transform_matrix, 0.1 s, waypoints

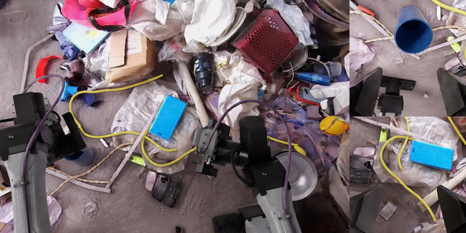R 229 -117 168, 45 75 -49, 89 -42 16, 86. L 268 240 186, 20 3 -98, 27 -96 3, 86. Camera 60 -18 1040, 29 -5 -96, -18 -98 0
right matrix: 0.085 0.890 0.447 0.229 0.511 -0.425 0.747 -0.117 0.855 0.165 -0.491 0.168; gripper: 0.086
left matrix: 0.941 0.273 0.198 0.268 0.273 -0.962 0.030 0.240 0.198 0.026 -0.980 0.186; gripper: 0.086

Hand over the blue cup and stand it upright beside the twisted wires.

right matrix: 0.086 0.891 0.446 0.229 0.515 -0.423 0.746 -0.118 0.853 0.166 -0.495 0.167; gripper: 0.087
left matrix: 0.947 0.264 0.184 0.266 0.259 -0.965 0.049 0.243 0.190 0.001 -0.982 0.184; gripper: 0.087
